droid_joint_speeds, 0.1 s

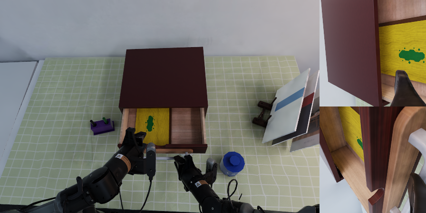R joints 76 78 -34 82 -37 47, 207 0 164, 71 50 -50, -57 -2 -82, 14. L joints -63 61 -63 39 60 26, 229 110 305, 74 -26 -62, -64 5 -77, 31. Camera 3 -11 945, 47 10 -88, 7 -99 -8

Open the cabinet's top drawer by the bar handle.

[-0.60, 0.19, -0.21, -0.52, 0.46, 0.17, 1.00, 0.00, 0.00, 0.00, 0.00, 0.00, 0.00, 0.68]
